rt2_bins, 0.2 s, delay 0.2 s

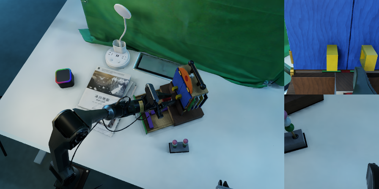R 165 -280 162, 80 8 -60, 10 -100 0, 12. L 427 0 157, 61 -77 -19, -79 -62 1, 26. Camera 31 -19 1020, 39 15 -91, 35 -94 0

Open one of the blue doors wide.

0 128 128 128 128 128 128 226 128 128 128 128 128 128 189
